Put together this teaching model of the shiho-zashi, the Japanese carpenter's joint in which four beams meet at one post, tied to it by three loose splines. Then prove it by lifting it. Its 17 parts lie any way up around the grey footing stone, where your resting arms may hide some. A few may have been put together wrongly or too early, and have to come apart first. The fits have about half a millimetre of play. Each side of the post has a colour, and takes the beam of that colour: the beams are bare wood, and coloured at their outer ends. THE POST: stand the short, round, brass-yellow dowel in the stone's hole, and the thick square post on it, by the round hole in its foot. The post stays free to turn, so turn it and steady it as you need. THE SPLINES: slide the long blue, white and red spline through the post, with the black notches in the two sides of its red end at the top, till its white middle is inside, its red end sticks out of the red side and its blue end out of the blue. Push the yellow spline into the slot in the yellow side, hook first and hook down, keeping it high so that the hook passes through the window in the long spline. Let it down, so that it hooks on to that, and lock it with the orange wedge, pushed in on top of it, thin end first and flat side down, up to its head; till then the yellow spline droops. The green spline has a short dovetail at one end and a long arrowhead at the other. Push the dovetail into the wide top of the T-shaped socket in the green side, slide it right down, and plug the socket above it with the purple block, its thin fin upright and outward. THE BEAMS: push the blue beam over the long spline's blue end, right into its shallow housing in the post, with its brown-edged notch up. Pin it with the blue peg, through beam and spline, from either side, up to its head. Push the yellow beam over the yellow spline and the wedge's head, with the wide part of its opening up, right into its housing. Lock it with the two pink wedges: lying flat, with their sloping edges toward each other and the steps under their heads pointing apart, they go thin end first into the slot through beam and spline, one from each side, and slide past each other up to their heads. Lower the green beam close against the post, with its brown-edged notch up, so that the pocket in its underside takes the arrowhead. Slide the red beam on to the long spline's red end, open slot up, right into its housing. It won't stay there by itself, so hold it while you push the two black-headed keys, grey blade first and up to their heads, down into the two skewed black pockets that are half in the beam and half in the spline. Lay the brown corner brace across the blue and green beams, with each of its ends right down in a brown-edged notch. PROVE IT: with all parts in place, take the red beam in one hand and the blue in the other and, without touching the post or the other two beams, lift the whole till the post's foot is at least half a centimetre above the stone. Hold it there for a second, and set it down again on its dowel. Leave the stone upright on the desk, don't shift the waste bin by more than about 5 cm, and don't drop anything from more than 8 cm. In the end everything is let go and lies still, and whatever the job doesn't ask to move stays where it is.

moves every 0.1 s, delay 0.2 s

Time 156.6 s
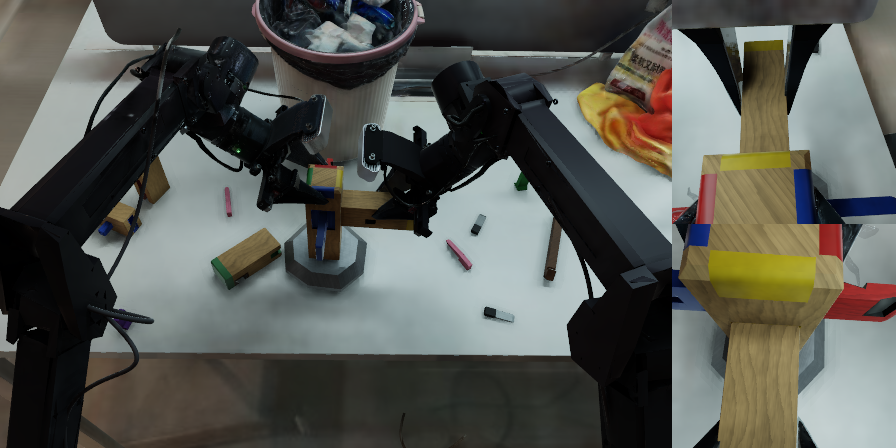C554 R516644361440580506509500600032 L499634363578563493492500400048

R497500500
R497499500
R497499500
R498500500
R498500500
R498500500
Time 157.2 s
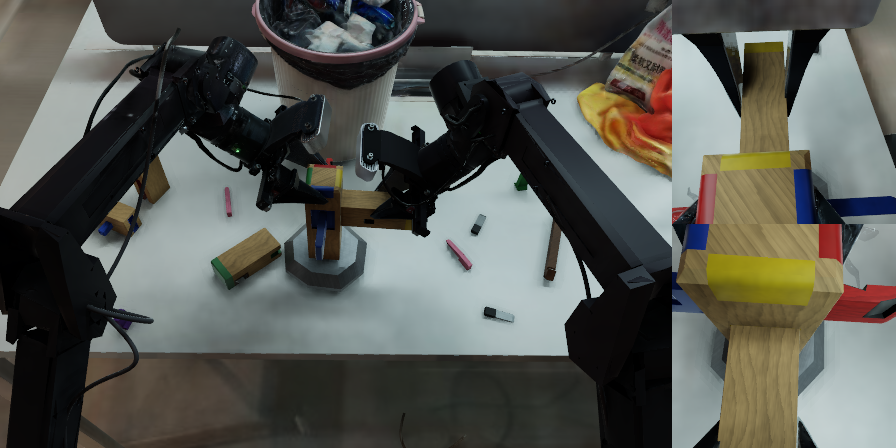C554 R516644361440580506510500600032 L499634363578562493492500400048

R498500500
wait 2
R501500498501499501490 L503500499
R503500497 L505500497500499500490
R506500495500498501490 L508500495
R508500494 L510500494500498500490
R509500493499497501490 L511499493
R511500492 L513499492499499499490
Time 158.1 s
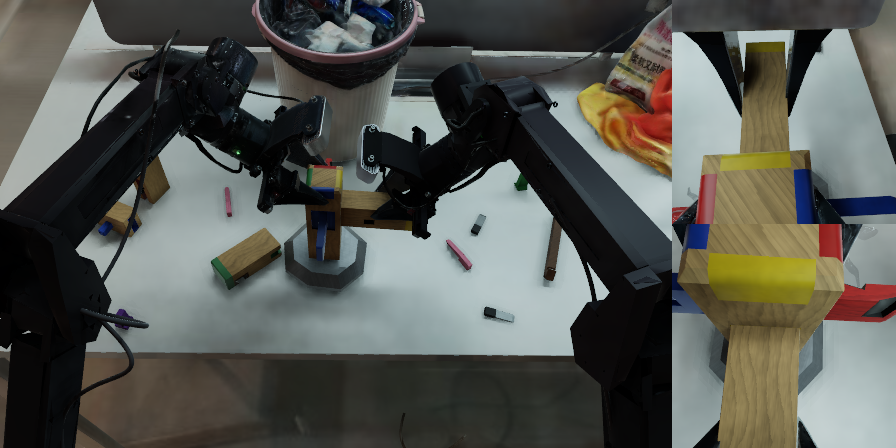C554 R516644361440579507509498600032 L499634362577563496493501400048

R512500491498497500490 L514499491
R513500490497498500490 L515500490498499498490
R513501489497498500490 L515500490497499497490
R514500488497498499490 L515500490497499498490
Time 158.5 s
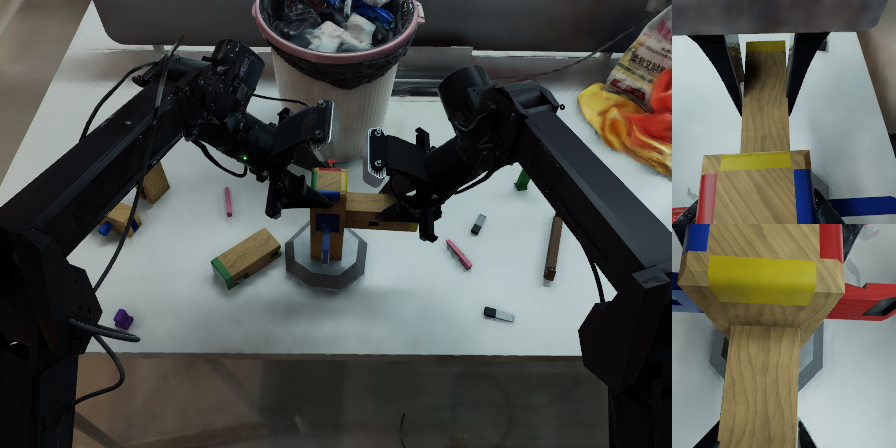C554 R517644360439579507507496600032 L501634361576565499496503400048

R514501488497498499490 L515500490497499498490
R514501488496498499490 L515500489497500498490
R513501488496498499490 L515500489497500498490
R513501488497498499490 L514501489496499498490
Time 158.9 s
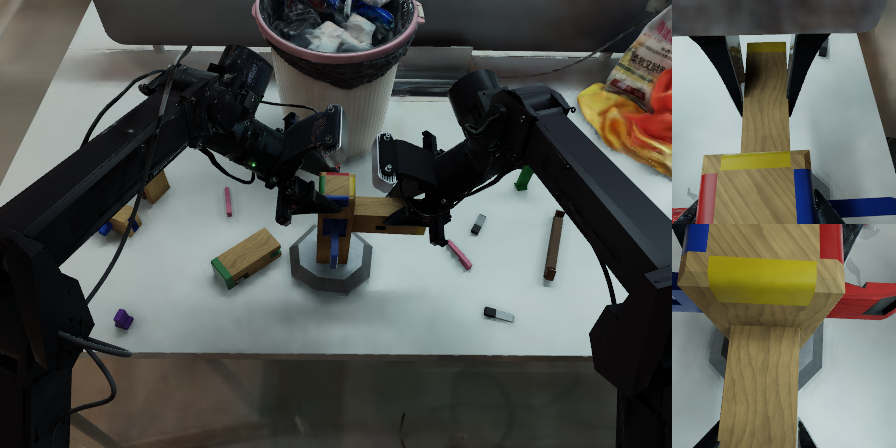C554 R520644359438578506505496600032 L503634359576565501499504400048

R511501489497498499490 L512501491496500498490
R511501490496498499490 L512500492497500498490
R510501490496498499490 L511500491497500498490
R508500491496499499490 L509501493497500498490
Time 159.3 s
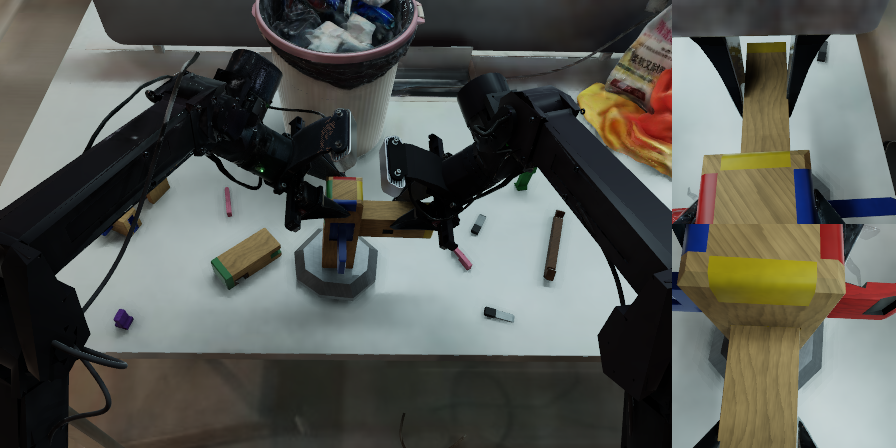C554 R522644357438578505503496600032 L505634357576565502500503400048

R505500493497499499490 L506501495497501498490
R504500494497500499490 L505500497497501498490
R502500495497500499490 L504500497497501498490
R503500495497500499490 L504500497497501498490
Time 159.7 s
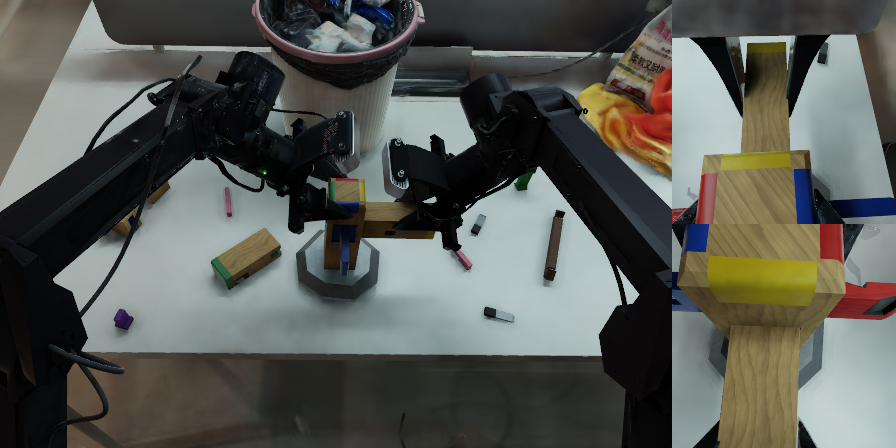C554 R523644357438578504502496600032 L506634357576565503501503400048

R503500495497499499490 L504501497497502498490
R503500495497499499490 L504501497497502498490
R503501495497500499490 L504501497497501498490
R503501495 L504501497498501498490
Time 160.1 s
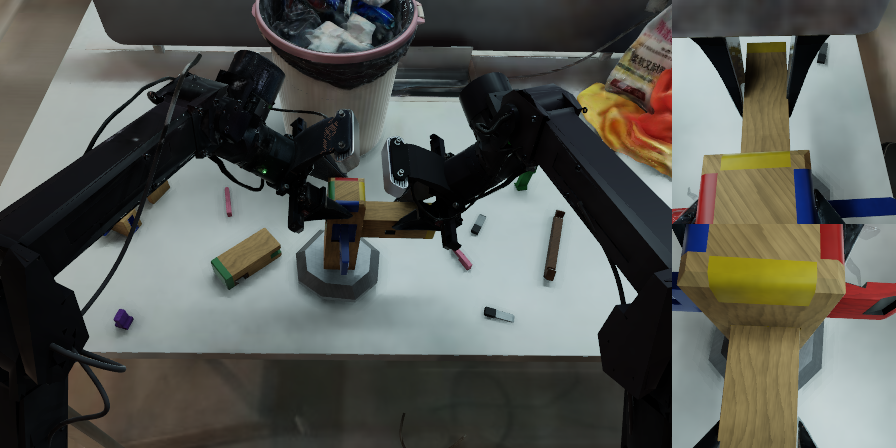C554 R523644357438578504502496600032 L506634357576565503501503400048

R503501495 L504501497498501498490
R503501495 L504501497498501498490
R503500495 L504501497498501498490
R502500496 L504500497498501498490
R502500497 L503500498
R501500498 L502499498
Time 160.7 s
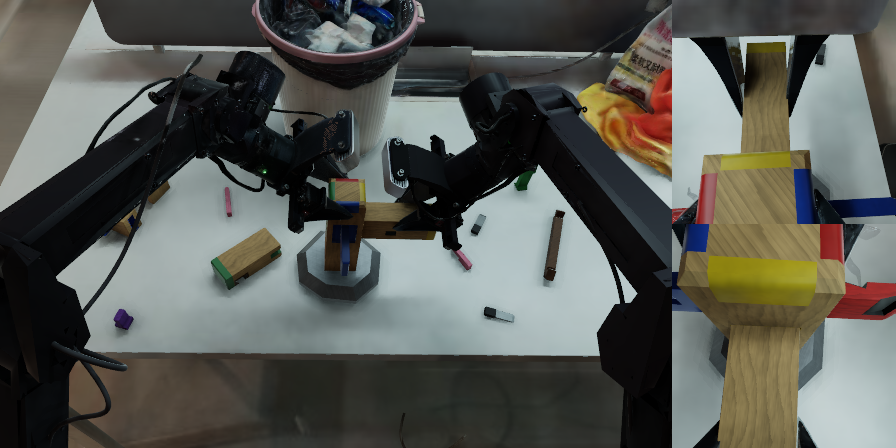C554 R523644357438579503502498600032 L506634357576565502501502400048

hold
hold
hold
R499500500500499501490 L501500499
R498500501 L500500500
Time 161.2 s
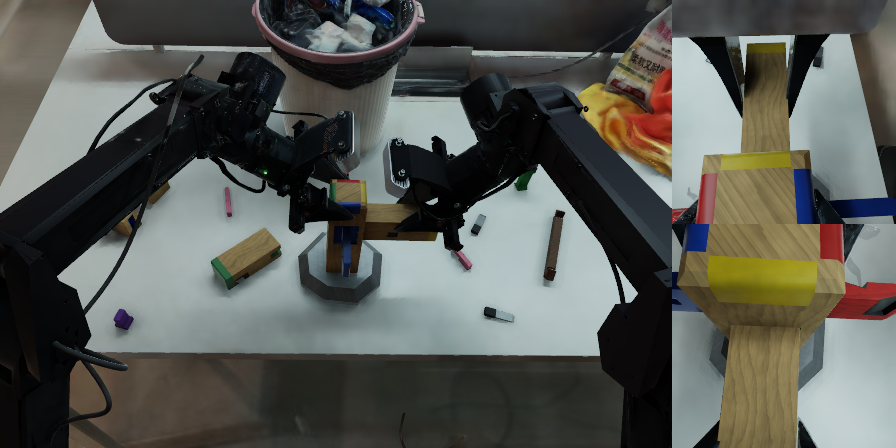C554 R523644356438579503502499600032 L507634356577564501500501400048

R497500501500498502490 L499500500
R496500502 L498500501500500499490
R495500502 L498500501
R495500502 L497500501
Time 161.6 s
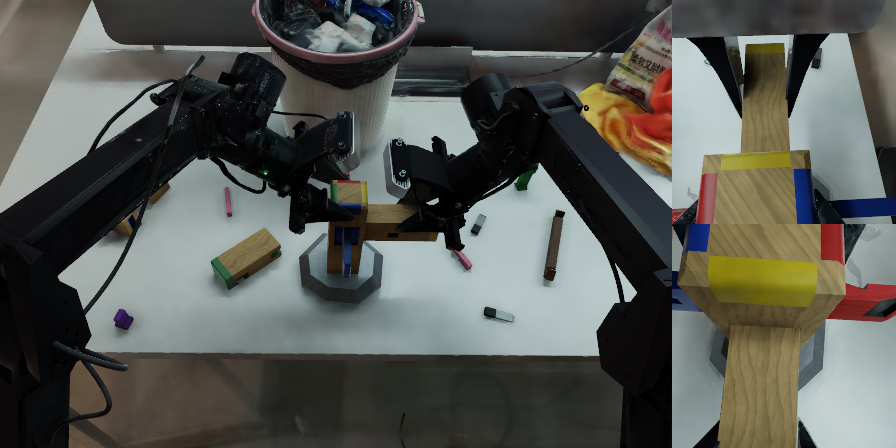C554 R524644356439579502501499600032 L507634356577564500500500400048

R495500501 L497500501500500499490
R494500501 L496501501
R494500501 L497501501
R495500501 L497501501
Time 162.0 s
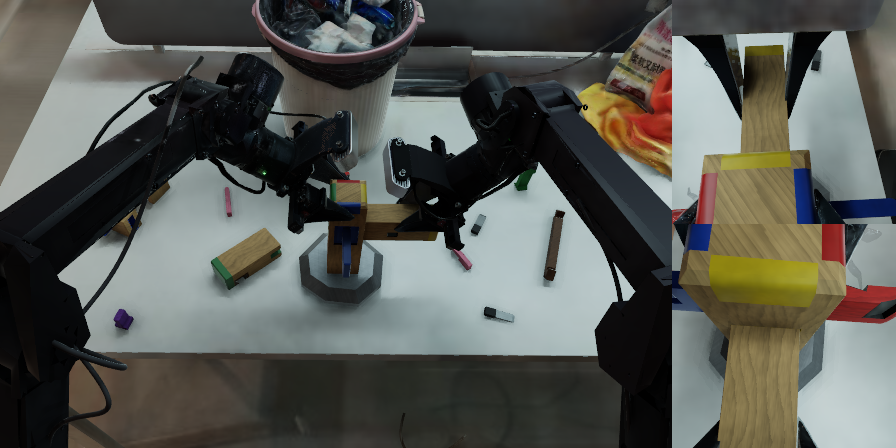C554 R523644356438579502501499600032 L507634356578563500500500400048

R495500501 L497501501
R495500501 L497501500
R495500501 L497501500
R496500500 L498501500
